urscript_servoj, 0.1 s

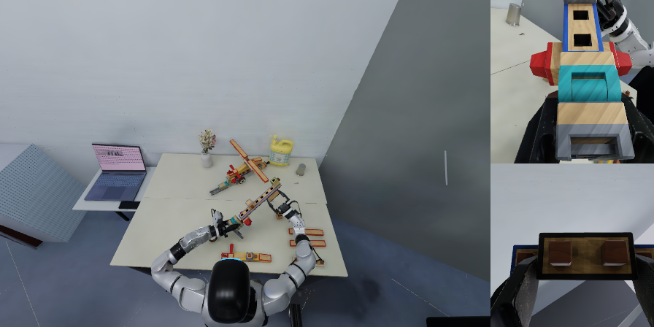R joints -71 -59 98 41 -75 62 -37, 420 -165 260, 69 66 30, -56 75 -35, 63. L joints -45 66 -41 -20 -93 15 -14, 302 12 196, 41 -91 -12, -81 -42 41, 31. Camera -57 -44 1066, 65 2 -76, 3 -100 -1
servoj([-1.2366, -1.0346, 1.7159, 0.7142, -1.3111, 1.0756, -0.6506]) # right
rq_move(59) # right
servoj([-0.7814, 1.1492, -0.7213, -0.3478, -1.6230, 0.2679, -0.2507]) # left
rq_move(158) # left

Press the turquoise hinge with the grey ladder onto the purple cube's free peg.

rq_move(184) # right
servoj([-0.7913, 1.1379, -0.7241, -0.3414, -1.6295, 0.2727, -0.2439]) # left
rq_move(255) # left
